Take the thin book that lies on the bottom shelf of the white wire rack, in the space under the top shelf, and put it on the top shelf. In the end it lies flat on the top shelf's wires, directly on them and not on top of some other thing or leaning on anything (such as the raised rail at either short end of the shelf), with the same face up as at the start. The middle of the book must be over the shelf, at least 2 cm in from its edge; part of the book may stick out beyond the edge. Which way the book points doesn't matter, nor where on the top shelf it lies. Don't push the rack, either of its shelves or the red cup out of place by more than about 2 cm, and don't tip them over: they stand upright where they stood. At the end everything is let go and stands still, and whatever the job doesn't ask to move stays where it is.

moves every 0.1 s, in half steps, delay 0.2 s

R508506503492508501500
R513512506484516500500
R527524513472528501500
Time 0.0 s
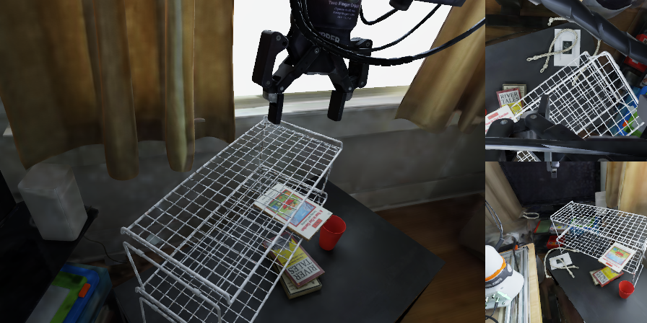C538 R525559339499597477408490462089e611478271

R536534518464538500500
R548542523458542499500
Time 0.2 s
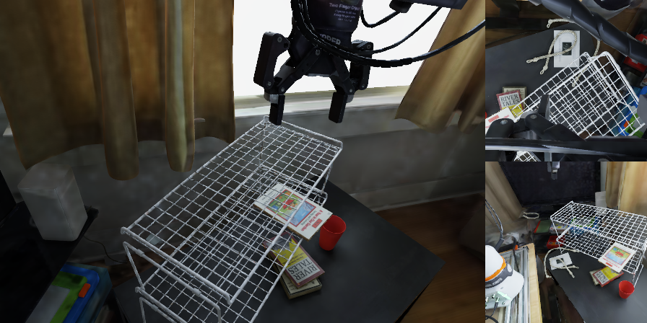C538 R526560340498597475407489465089e610478272

R551548526456542499500
R549550526456544499500
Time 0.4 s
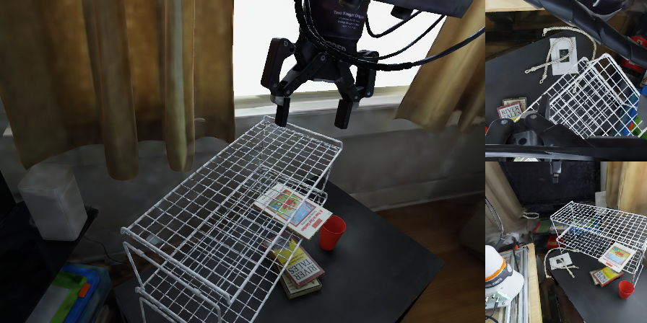C538 R529563342495594467404486475089e609477274

R548550523456544499500
R546548523456544499495
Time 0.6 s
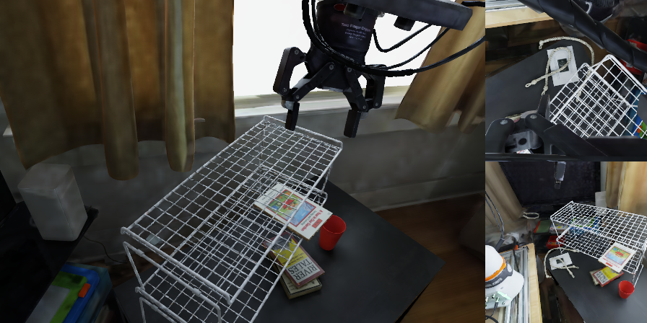C538 R534567344491591459402484486089e608477278

R546546525456544497495
R543546527454542497495
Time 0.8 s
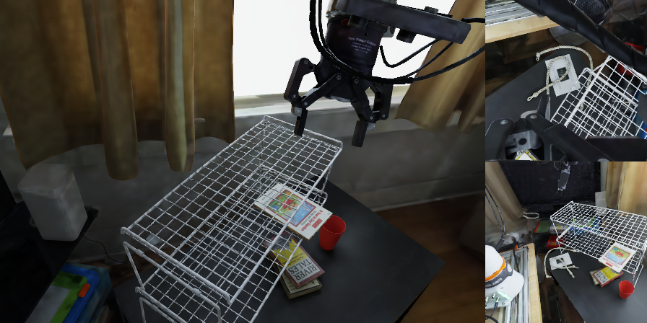C538 R538572347486586451401484499088e607477283

R541548529454542497500
R539548530454544497500
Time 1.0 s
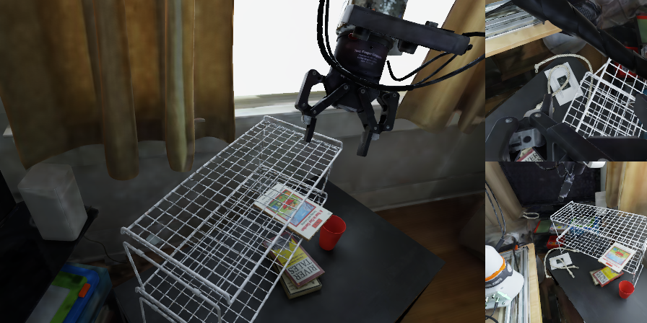C538 R542576349481581445402485511083e606478288

R538548534454544497500
R536546536454542497500
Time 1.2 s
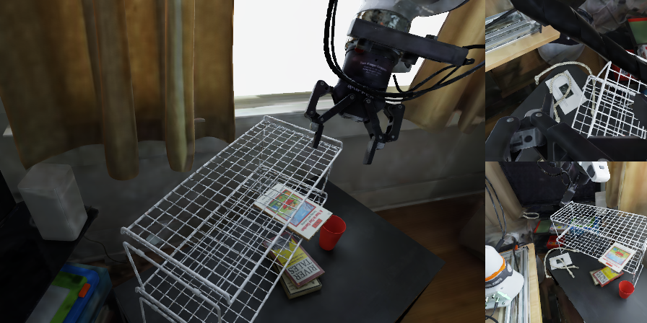C538 R545581351476575439403487522082e605478294

R536544540454542497500
R533544544454542497500
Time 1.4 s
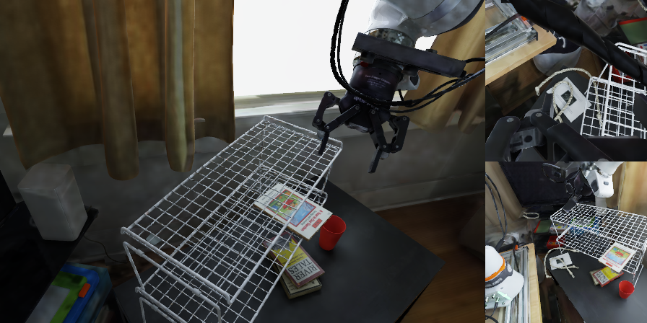C538 R549585353470569434406491534082e604480300

R533544546454542497500
R533546548454542497494
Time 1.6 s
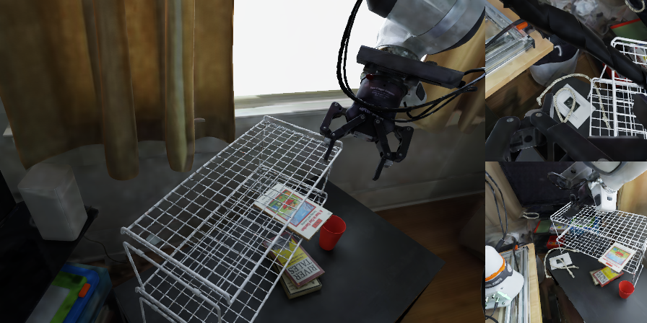C538 R553590355463563431410496544082e603481306

R531546550454542497494
R531548550452542497495
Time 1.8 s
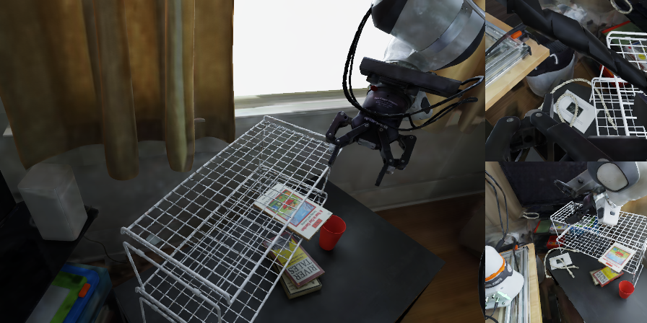C538 R556594358456556429415501553081e603484313

R531548552452540497500
R532550552452540497500
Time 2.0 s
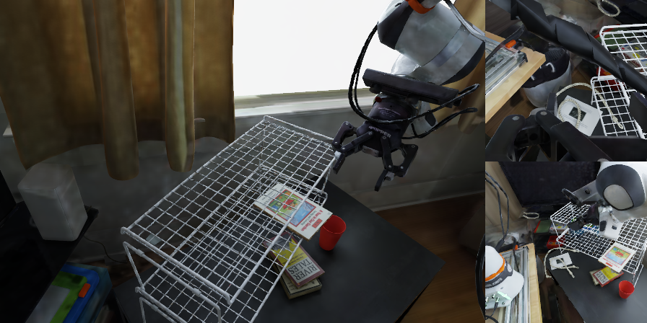C538 R559599361449549429422508562076e603487320

R532552554454540497500
R532552556454540497500
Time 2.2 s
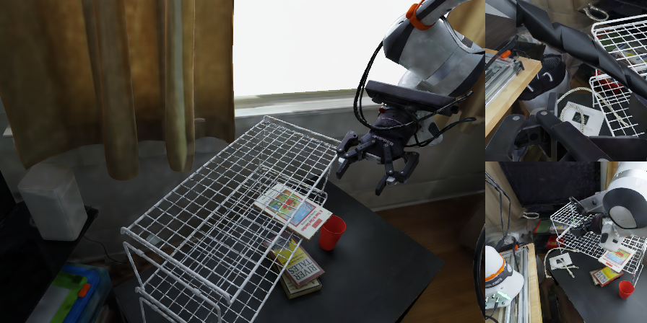C538 R561604363443542430429516568075e604491327

R532552556452540499500
R532554556452540499500
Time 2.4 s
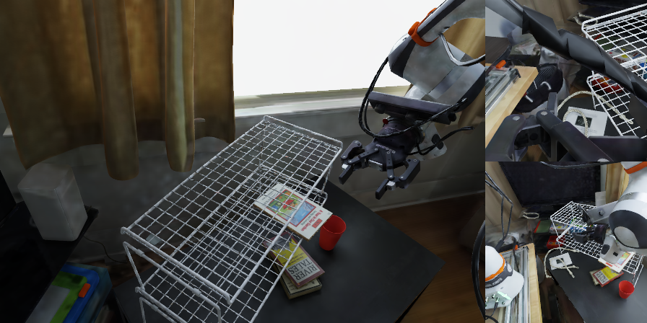C538 R564608366436536432436524573075e605496333

R532556556452540499500
R532556556454540499494
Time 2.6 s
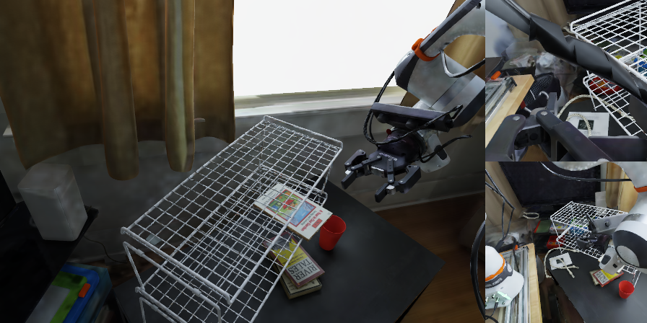C538 R567613369429530436444532576075e607501339

R532556556454540501494
R532556558454540501495
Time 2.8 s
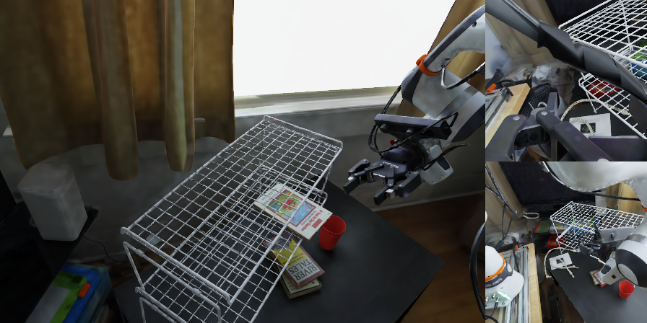C538 R569618372423524440453541578074e609506344

R532558558454538501500
R532558556453538503500
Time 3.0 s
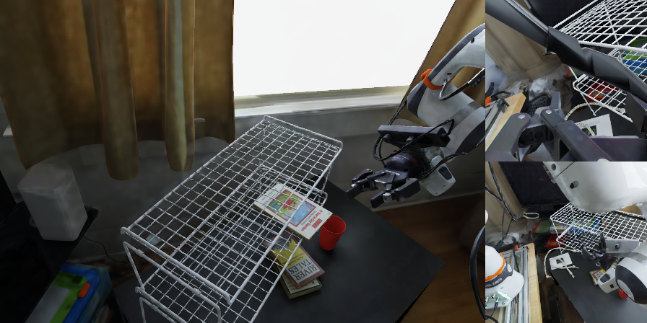C538 R571623375418519447461550578069e611512348

R532560556453538503500
R532562556453540503500
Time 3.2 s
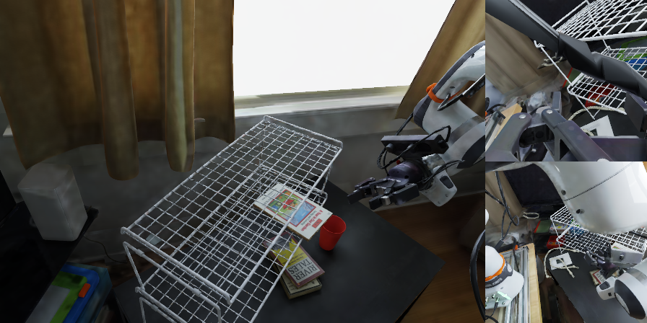C538 R573628379413514454469558575068e614517352

R532562556455540505500
R532562554455540505500
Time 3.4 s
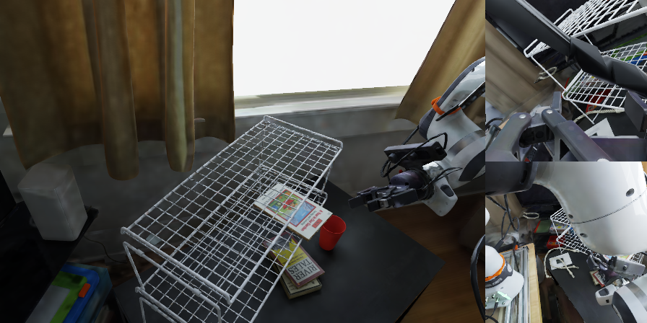C538 R575634382408510461477566571068e617523355

R532562554455540505500
R531564552455540507495
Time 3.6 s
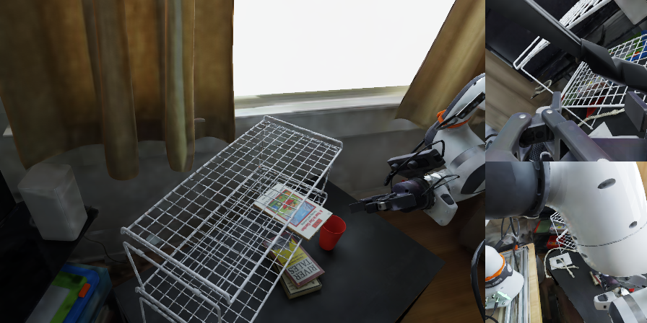C538 R577639385405506471485573566068e620529357

R529564551457540507495
R527564551457540507495
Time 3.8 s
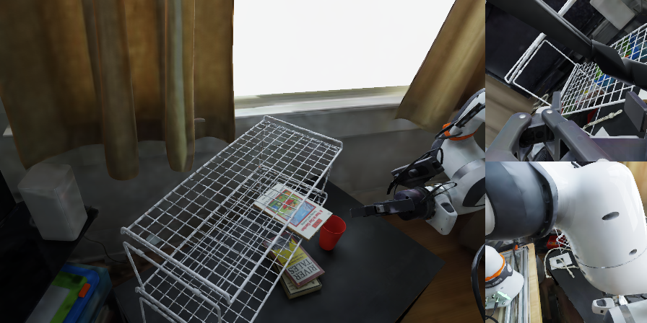C538 R580645388402504480491580559067e623534358

R523564549457540507500
R519564548457540507500
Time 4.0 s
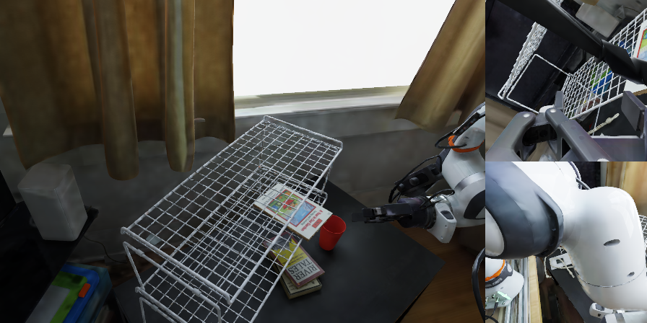C538 R582650391400502490496586551063e625539359

R517564546459542506500
R513562544459542506500
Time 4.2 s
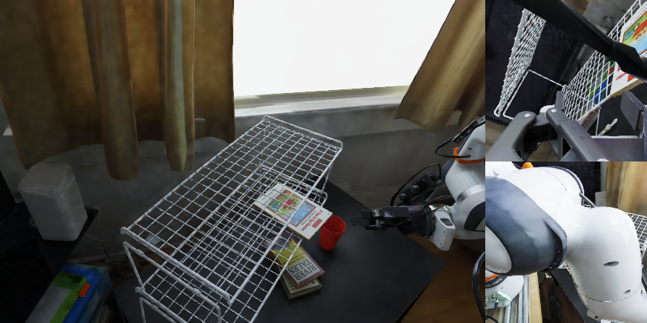C538 R583655393400500500500591542062e627543360

R512558542459544506500
R504554537459544506500
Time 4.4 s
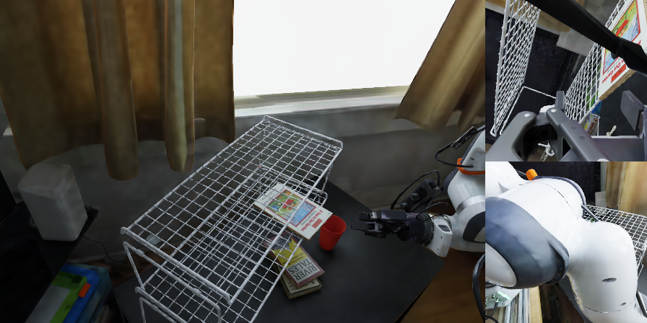C538 R584660396401500510503594533062e629547360

R500550534459544506500
R488540533461546506500
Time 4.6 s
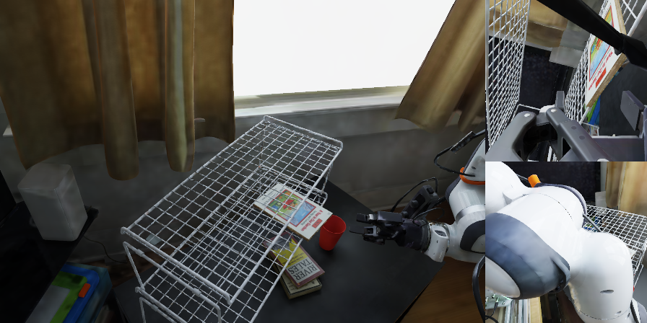C538 R585665398402500521505597523062e631550360

R480532532461546506500
R483516522471534505500
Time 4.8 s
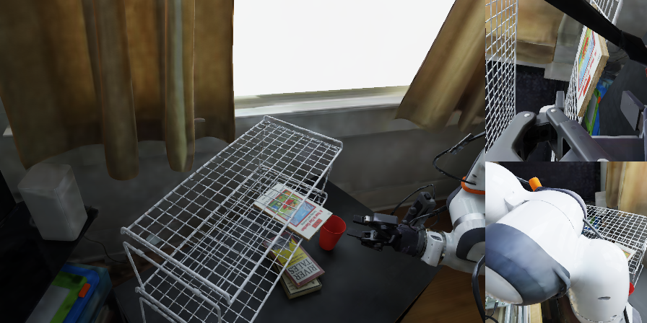C538 R585669401405502531506599513062e631551360

R480504520481520504495
R482494520490512503495
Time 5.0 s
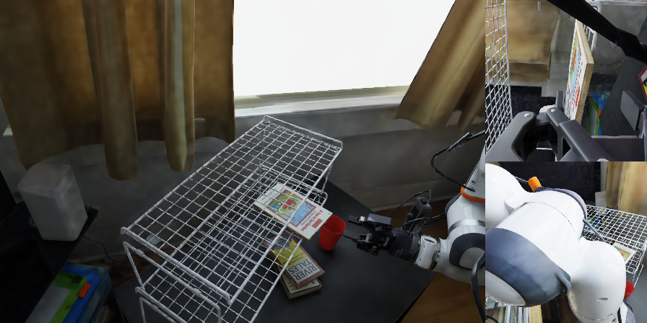C538 R583672403409504541506600504062e631552360

R483492524494508501500
R490492519494506499500
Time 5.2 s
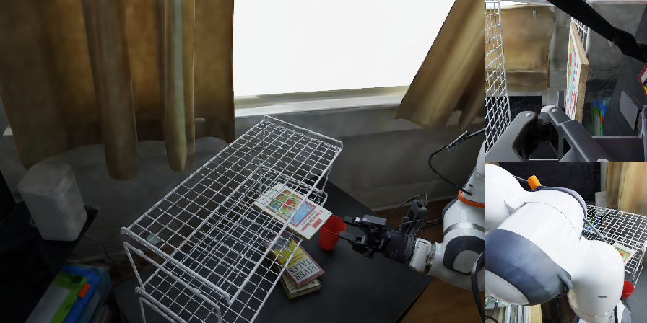C538 R581673403410504544505600500058e631552361

R492492517494504499490
R492492517496504498490
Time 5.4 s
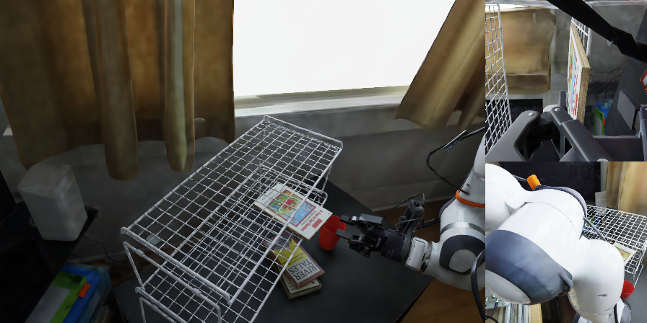C538 R579673404411504545504600499056e630552361

R490492519496504498493
R486492521
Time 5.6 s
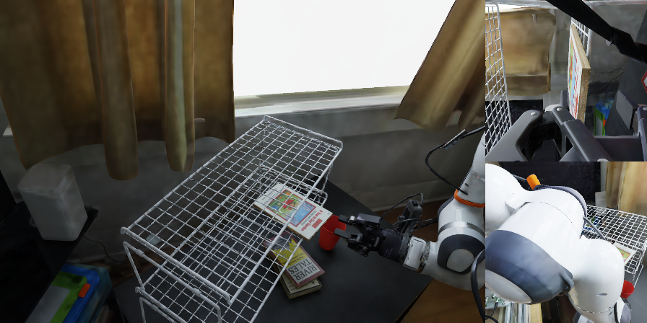C538 R578673405411504545504600499050e630552361

R484492520
R488492517
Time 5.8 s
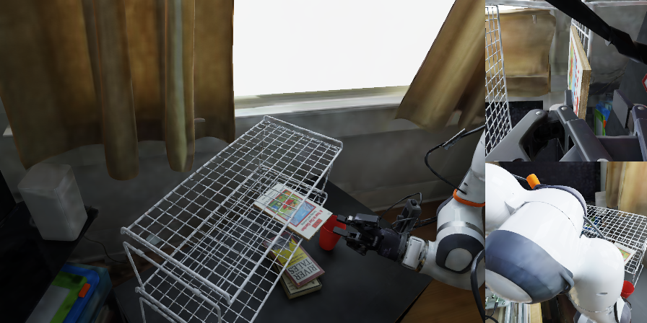C538 R577673405411504546504600499046e630552361

R492494513
R497494512
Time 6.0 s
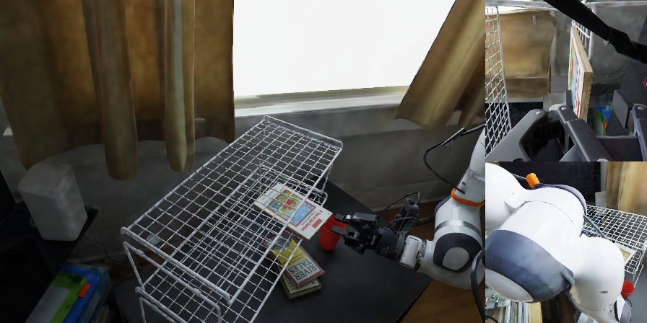C538 R576673406411504546504600499046e630551361

R499494512
R499494512
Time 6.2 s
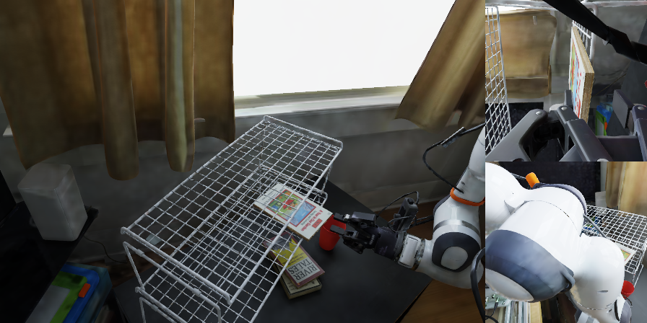C538 R576673406411504546504600499046e630551361

R499494510
R499494510
R499494508
R497496506
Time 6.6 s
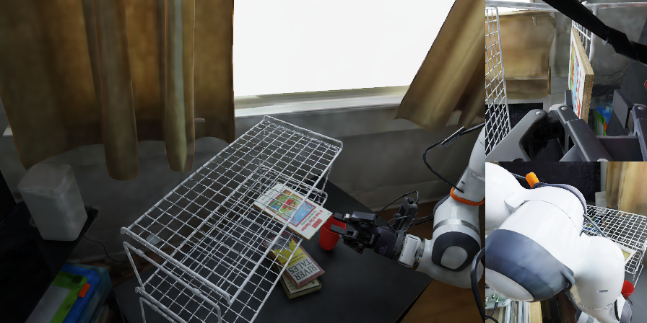C538 R576673407412504546504600499046e630551361

R498496504
R498496504
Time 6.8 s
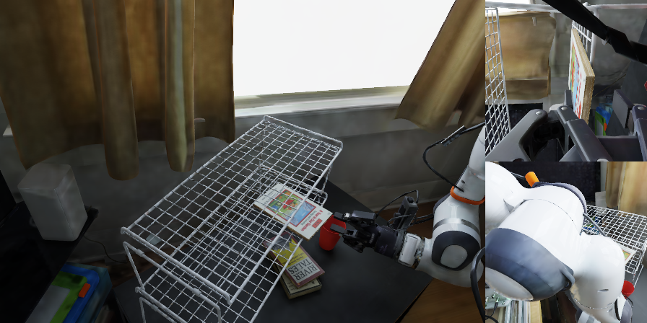C538 R576673407412504546504600499046e630551361

R498496504
R498496504
R498496504
R498496502
R498496500
R500496498
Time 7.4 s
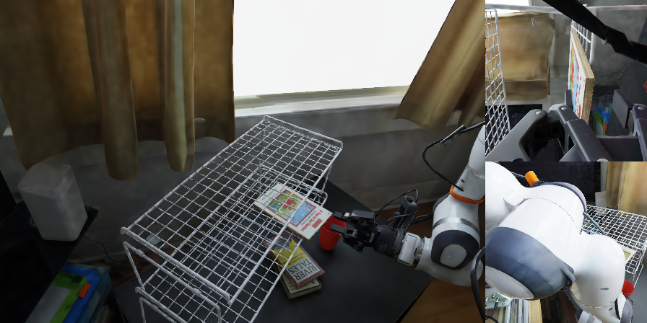C538 R576673408412505547504600498046e629550361

hold
hold
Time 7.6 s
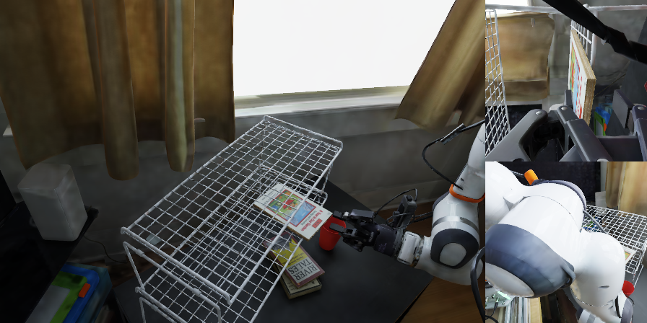C538 R575672408412505547505600498046e629550361

hold
hold
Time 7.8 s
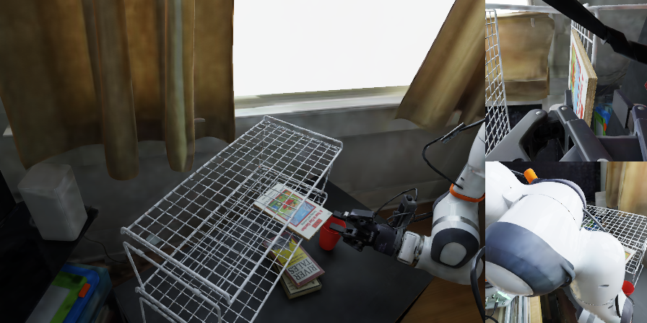C538 R575672408412506547505600497046e629549361

hold
hold
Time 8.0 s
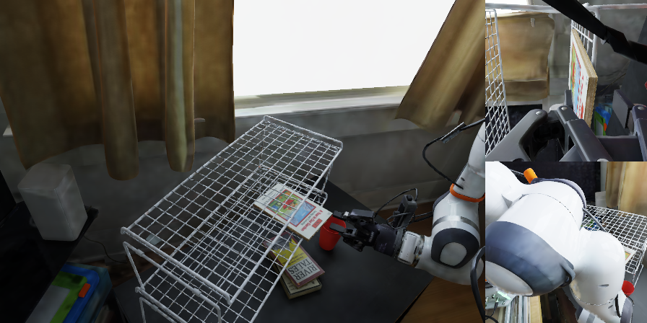C538 R575672408412506547505600497046e629549361

R487500509502500502493
R470498517502500504493
R455498523503500506489
R445498528503498506494
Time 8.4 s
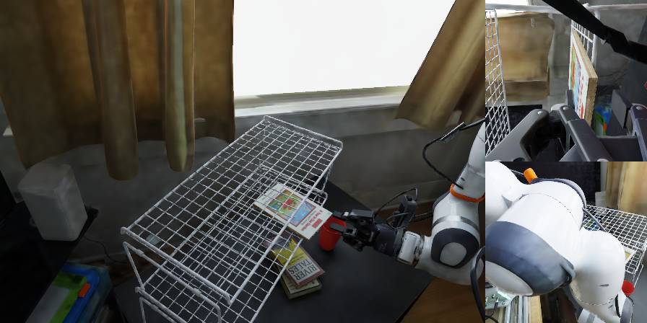C538 R575672408412505547505600497041e629549361

R457504523
R474508517
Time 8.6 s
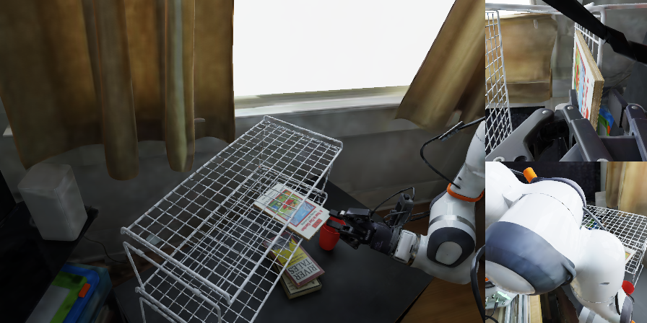C538 R572671409412504547503600498035e628549361

R489512511502498502468
R497512508502500502468
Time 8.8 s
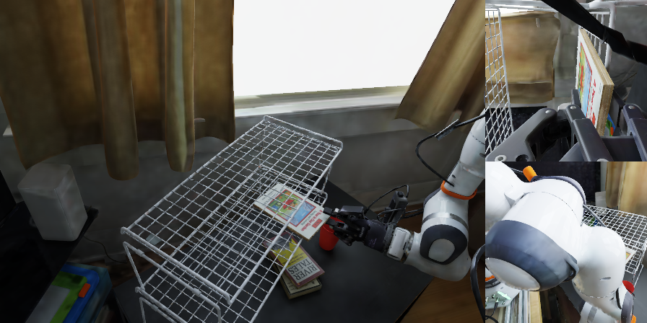C538 R569670410412503547502600498033e627549361

R499512506502500502472
R497512506502500502481
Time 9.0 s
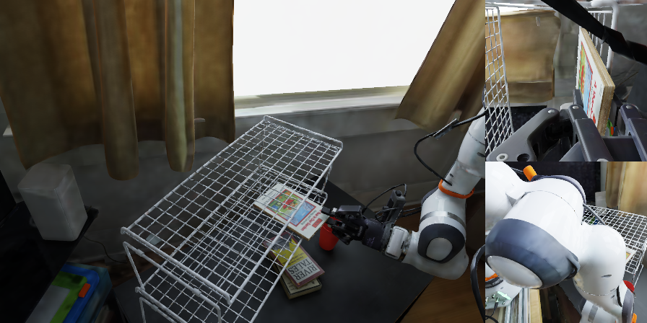C538 R568670411411503546502600498024e626549361

R497512506502500502490
R497512506502500502490
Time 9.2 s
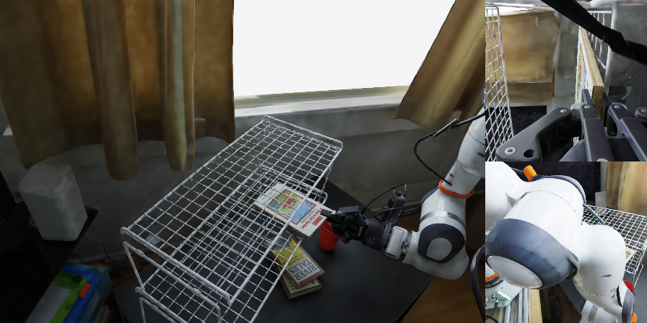C538 R568670411411503546502600498011e626549361

R497512506502500502490
R497512506
R497512506
R497510506
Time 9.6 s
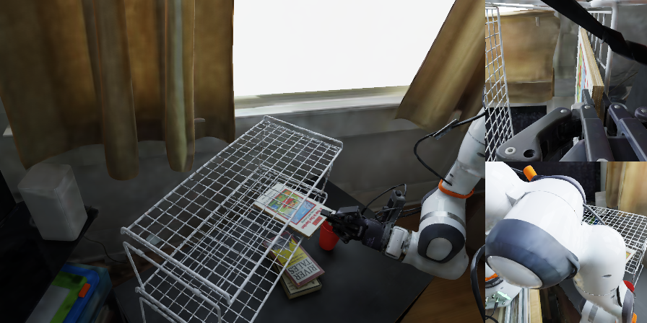C538 R568670411411503546502600498011e626550361

R500506504
R500496502
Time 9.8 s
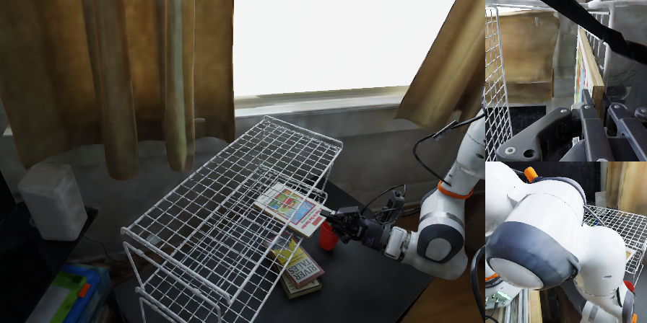C538 R568671411411503546502600499011e626550361

R500484500
R506468497
